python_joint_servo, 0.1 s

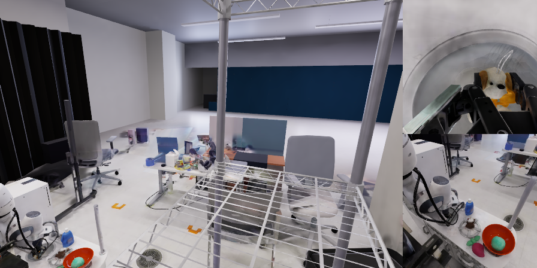R joints 4 96 10 -70 7 167 -17, 549 164 -18, -2 20 -98, -23 95 20, 38. Camera -11 -1322 1120, 87 42 -25, 44 -90 0
arm.servo_j([0.075, 1.684, 0.177, -1.225, 0.114, 2.923, -0.290])
arm.gripper.move(0.038)

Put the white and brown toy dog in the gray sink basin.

arm.servo_j([0.057, 1.702, 0.198, -1.203, 0.107, 2.924, -0.318])
arm.gripper.move(0.054)
